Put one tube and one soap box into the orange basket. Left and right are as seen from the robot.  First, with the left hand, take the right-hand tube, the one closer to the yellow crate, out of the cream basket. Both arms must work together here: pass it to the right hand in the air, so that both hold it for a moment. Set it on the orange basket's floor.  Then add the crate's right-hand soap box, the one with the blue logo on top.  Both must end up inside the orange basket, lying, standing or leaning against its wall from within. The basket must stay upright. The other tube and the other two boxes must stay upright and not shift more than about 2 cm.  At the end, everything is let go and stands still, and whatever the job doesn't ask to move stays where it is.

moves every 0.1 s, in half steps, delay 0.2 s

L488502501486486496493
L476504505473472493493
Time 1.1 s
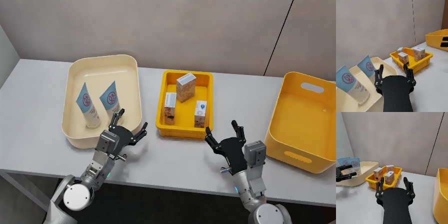C553 R534656361472491596596499528072e568670218 L472658371546494588586528457073e408665242

L477498500470468490495
L477496500469466488500
L477498500469466488500
L480496502469466488500
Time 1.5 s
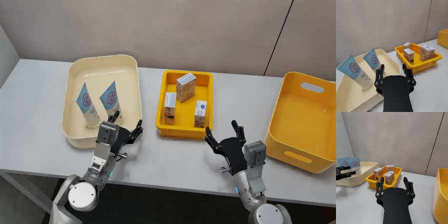C553 R534656361472491596596499528072e568670218 L466661372525513596595516473066e415668241

L478492504470466490500
L478490504469466488500
L478490504469466488500
L479492506469466488500
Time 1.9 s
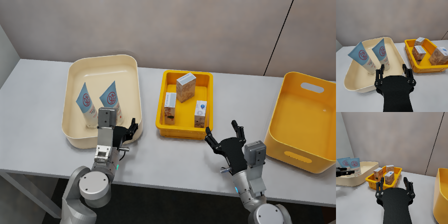C553 R534656361472491596596499528072e568670218 L460662372501535594600506496066e430669246

L481496506469466488500e586474554
L483496505469468488500e581464556
L490492507484482494500
L504492505496496495500
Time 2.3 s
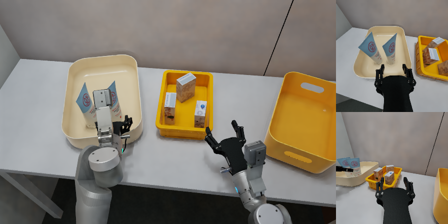C553 R534656361472491596596499528072e568670218 L454663372482556581598502520066e446667253

hold
hold
hold
hold
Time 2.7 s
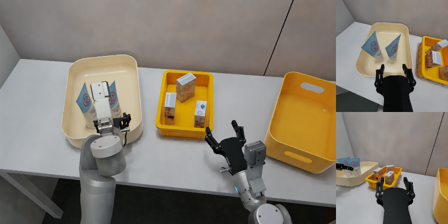C553 R534656361472491596596499528072e568670218 L455662372482557580598500522066e450664257

L499508511
L497514520
L490528538
L488538551e447488534
L483542557e439484540
L475540557
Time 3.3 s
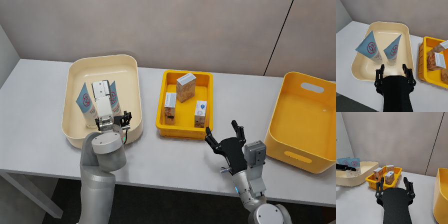C553 R534656361472491596596499528072e568670218 L455667379484558580598498522066e446663260

L484528544
L490520532
L495508518501498502460e476488517
L496502507501498502460e478494510
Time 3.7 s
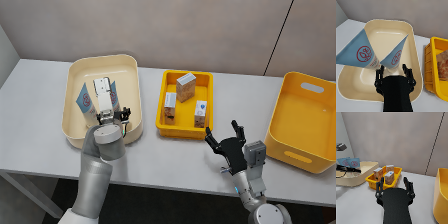C553 R534656361472491596596499528072e568670218 L452673388483558580598499522066e439661265

L494498502501500504468
L498498501501500502476
L498498501500500500476
L498498501500500500476
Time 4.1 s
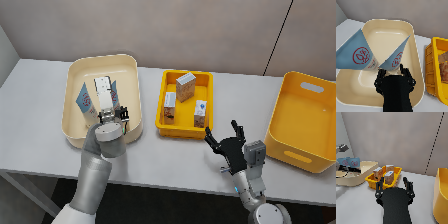C553 R534656361472491596596499528072e568670218 L451674389482558580597500522047e437659267

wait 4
R498492499498496499472 L505482496
R493484498495492495472 L510468493
R490468495493488491481 L524442491502502499490
R488460493491484492500 L532428487502506499490e496488516
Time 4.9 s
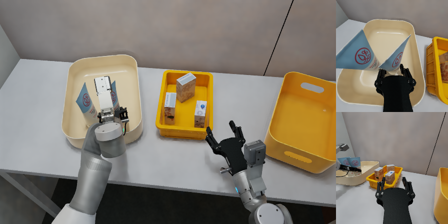C553 R533656360469494595595499531048e570669219 L452672388481558579597501523047e437659267

R485448492491480490500 L536422488503526497490e455486517
R485442492488478487500 L528424490504542501490
R483440492488476487500 L523430485505546503490
R483438492488476487500 L530434481502548501490
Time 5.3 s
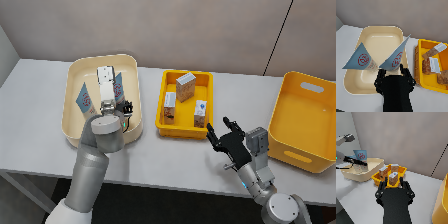C553 R530648359456505590590496544045e577666223 L459659385496558581600499506047e431656270

R483440492488478487500 L539444476502548501490e404454521
R483436490490478486500 L541448476502546501490e398442521
R483438490488476487500 L544460471503546503490
R481440493487476485500 L548466470502548501490
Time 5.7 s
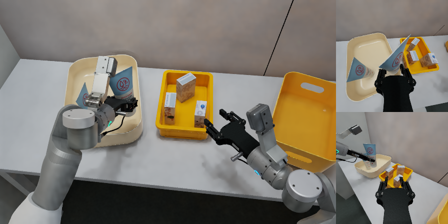C553 R525637356441521578579494561045e586658235 L469647379528558577594499466047e414648273

R484442494487478485500 L555478466502548501490e425426513
R483444492488478487500 L549484469503546503490e433420513
R484444494488476487500 L549490469501546504490
R484444494486476487500 L552488471502546501490
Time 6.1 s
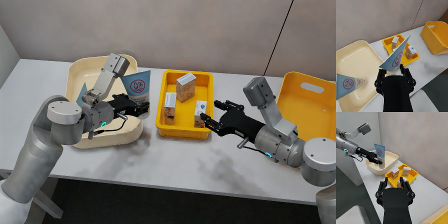C553 R521626353431534564566494574045e592646248 L482644371554557562576499435047e401635276

R486442496486478487500 L555488468502546501490
R486444496485478485500 L555490468501546502490
R488450495488480487500 L556488469500548500490e508442527
R489454499490484488500 L558486469502548499490e519448530
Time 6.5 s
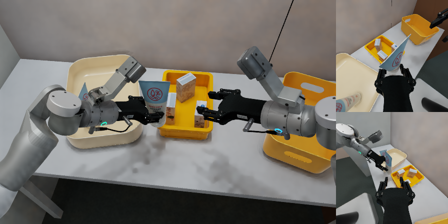C553 R518617351425545549554498584045e595633259 L492643364569558543553499415047e398625279

R494466500493488491500e508432527 L547488476502538501490
R494474500494490493500e507442517 L542490480502530501490
R501490502496496495500 L524494489502516499490
R501494502 L510496497
